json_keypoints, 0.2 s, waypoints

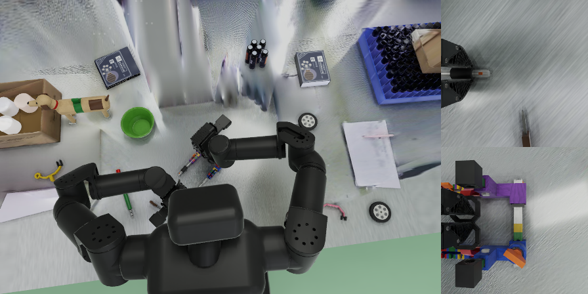R 365 0 60, 0 0 -100, -70 -72 0, 11. L 170 117 18, 0 0 -100, 69 72 0, 17. Camera 43 -41 1224, 30 -1 -96, -4 -100 -1
{"right": {"points": [365.0, 0.6, 179.6, 375.4, 11.4, 59.5, 353.9, -10.8, 59.7]}, "left": {"points": [170.2, 117.3, 138.3, 183.3, 130.1, 18.3, 157.6, 103.5, 18.3]}}

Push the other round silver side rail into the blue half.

{"right": {"points": [365.1, 0.5, 179.6, 371.8, 7.3, 59.6, 357.9, -7.1, 59.6]}, "left": {"points": [170.9, 111.2, 138.3, 177.9, 117.1, 18.2, 164.3, 102.5, 18.4]}}
